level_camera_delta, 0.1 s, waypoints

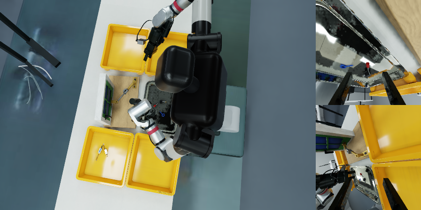R -67 1302 574, -37 71 -60, 37 71 60, 63. L -44 1398 270, 24 94 23, -61 -4 79, 63. Camera 1457, 0 98 20, 100 0 0

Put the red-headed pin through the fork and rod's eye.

R500500500500500500501 L506505507493498503499
